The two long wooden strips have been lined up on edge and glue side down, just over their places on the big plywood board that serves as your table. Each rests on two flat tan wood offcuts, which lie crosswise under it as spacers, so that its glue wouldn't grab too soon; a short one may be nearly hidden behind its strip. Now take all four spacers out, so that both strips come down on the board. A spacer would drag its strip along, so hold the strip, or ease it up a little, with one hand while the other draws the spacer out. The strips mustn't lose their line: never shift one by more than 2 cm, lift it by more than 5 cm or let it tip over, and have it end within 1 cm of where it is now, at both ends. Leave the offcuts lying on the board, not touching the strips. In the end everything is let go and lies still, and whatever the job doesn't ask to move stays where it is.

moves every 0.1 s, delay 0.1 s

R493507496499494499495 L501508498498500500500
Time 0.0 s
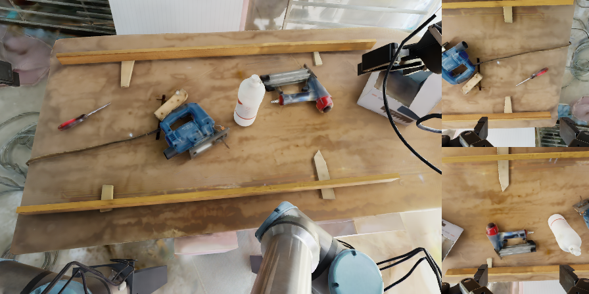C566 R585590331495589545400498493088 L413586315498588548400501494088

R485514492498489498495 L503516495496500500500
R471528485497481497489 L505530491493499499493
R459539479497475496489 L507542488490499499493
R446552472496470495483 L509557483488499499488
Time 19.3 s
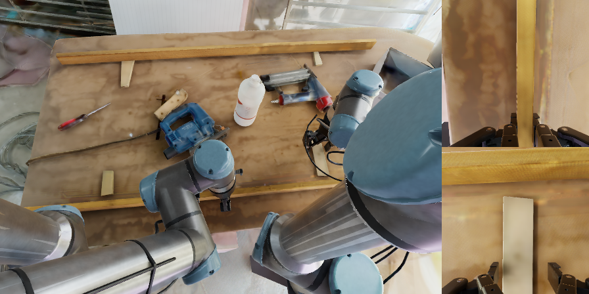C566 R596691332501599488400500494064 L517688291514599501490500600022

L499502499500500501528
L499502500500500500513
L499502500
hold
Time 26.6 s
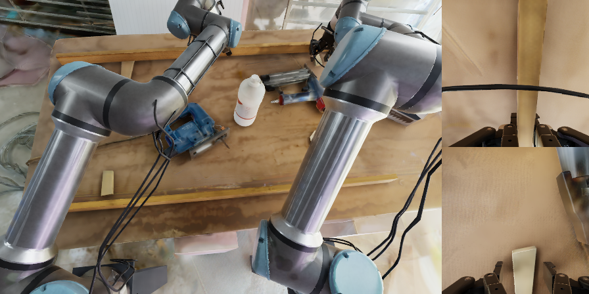C566 R616692437500600509400500496054 L522686439543590504489501599019

L501490501
R500498500501500500460 L501492501
R501497501500500500471 L501494501
R501497501500500500472 L501495501
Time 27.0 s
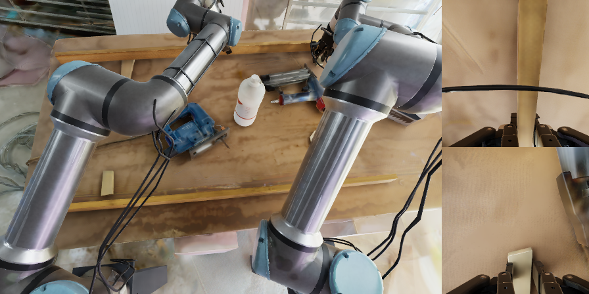C566 R615693436500600510400500496028 L522685440543590504489501599019

R501497501500500500472 L501496501
R501497501 L501497501
R501498501 L501497501
R501498500 L501498501
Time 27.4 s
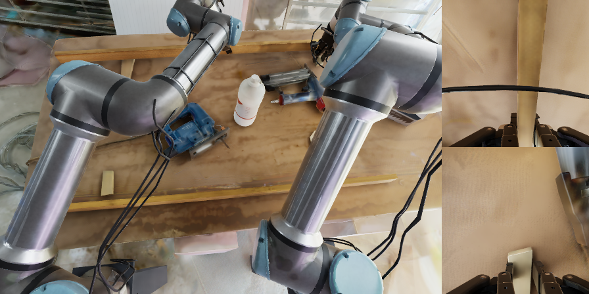C566 R615692437500600510400500496028 L522684440543590505489500599019

hold
hold
hold
L499502499
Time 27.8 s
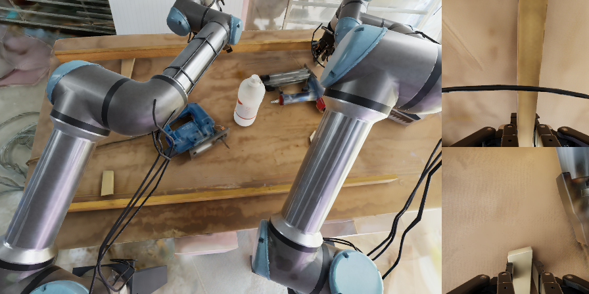C566 R616691437500600510400500496028 L522683440543590505489500599019

L499502499
L499502499
R499500500 L499502499
R500498500
R502498497
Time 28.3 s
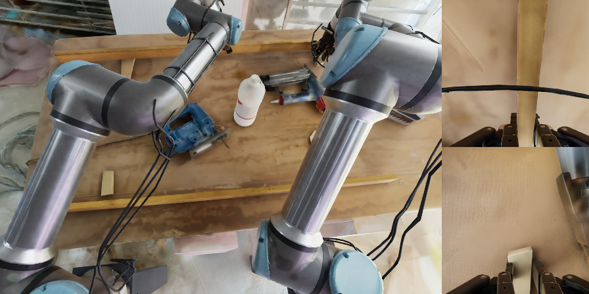C566 R616692437500600510400500496028 L522684440543590505489500599019

R504498494
R512498484
R518499475
R525499465
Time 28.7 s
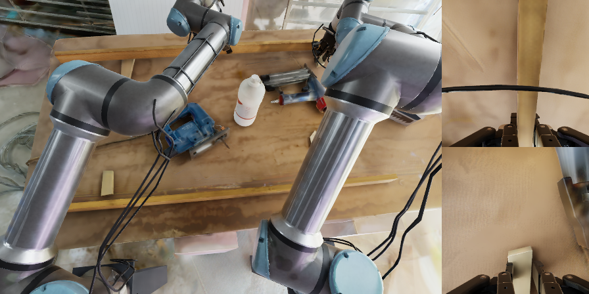C566 R617691435500600510400500496028 L522684440543590505489500599019

R531500458
R531500457
R530500458
R524500467
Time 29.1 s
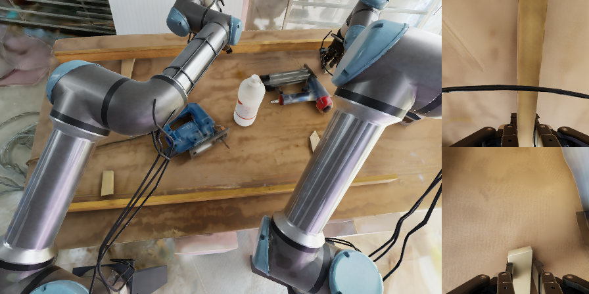C566 R623691426500600510400500496028 L522684440543590505489500599019

R518500474
R512500484
R507500490
R504500495
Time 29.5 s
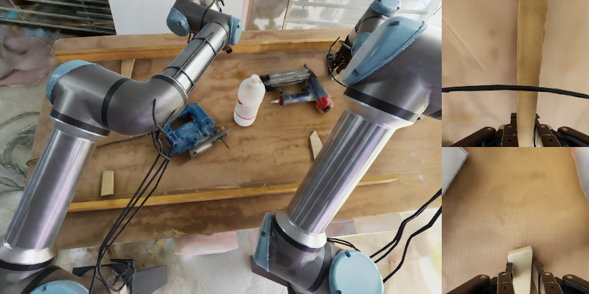C566 R628691419500600510400500496028 L522683440543590505489500599019

R502500498
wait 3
L500503500
L500506500
R500501500500500500525 L500508501500500501490
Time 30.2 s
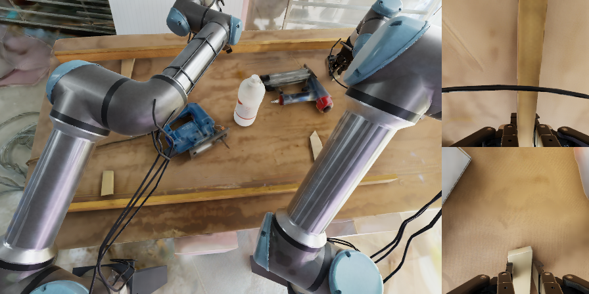C566 R629691418500600510400500496028 L522683440543590505489500599019

R500501500500500500525 L500510501
R500501500500500500525 L500511500
R500501500500500500525 L500510500
R500501500500500500524 L501508500500500501531
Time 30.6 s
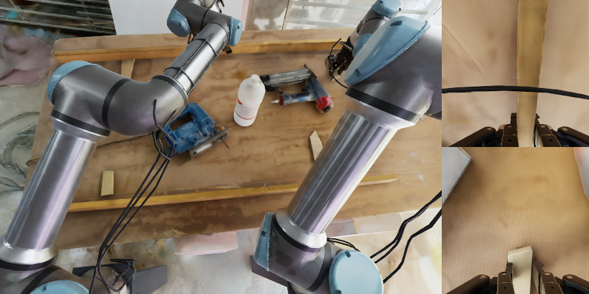C566 R629691418500600510400500496037 L522685440543590505489500599019

R500501500500500500508 L501506500499500500531
L501506499499500500531
L501504499499500500531
L501504499499500500528
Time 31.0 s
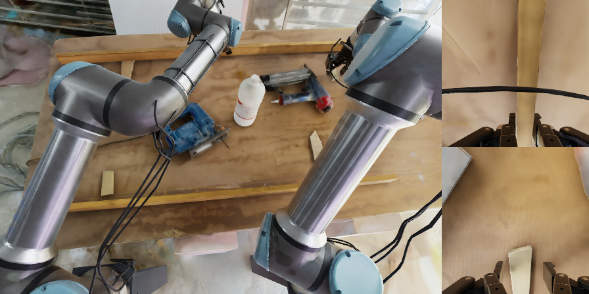C566 R629691418500599510400500496053 L522685440543590505489500599037

L500505499499500501513
L500504499
L500502499
hold
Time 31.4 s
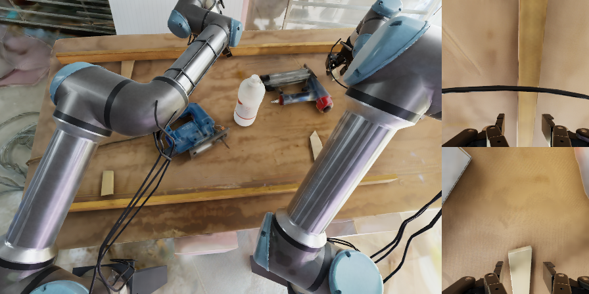C566 R629691418500600510400500496053 L522686440542590504489501599050

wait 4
R500488500 L500487501
R500477500 L500476501
R499455500500498500500 L499454500500498500500
R499433501501495500500 L498435501500496500500
